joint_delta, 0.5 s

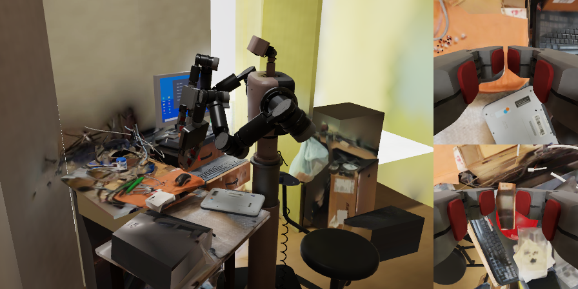R joints -33 86 -130 119 55 -135 -128, 411 -279 234, 22 11 -97, 41 -91 -2, 23. L joints -136 -111 153 -93 -31 104 -37, 403 -1 159, 18 -35 -92, -74 -66 10, 13. Camera 440 1775 919, -10 -93 -34, -99 10 0

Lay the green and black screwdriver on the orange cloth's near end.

R501464501511528512499500 L519478511523533475507499
